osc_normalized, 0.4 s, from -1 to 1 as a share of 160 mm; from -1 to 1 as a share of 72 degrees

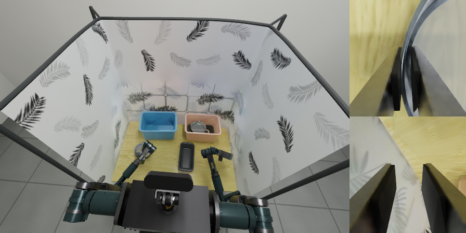R 452 -386 149, 32 -47 -82, 44 84 -31, 22. L 410 285 31, -2 27 -96, 100 5 0, 6. Camera -96 -26 1281, 62 4 -78, 8 -100 1

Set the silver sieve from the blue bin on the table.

[0.000, 0.000, 0.000, 0.000, 0.000, 0.000, 0.44, 0.004, -0.015, 0.007, -0.006, -0.001, -0.001, 0.20]
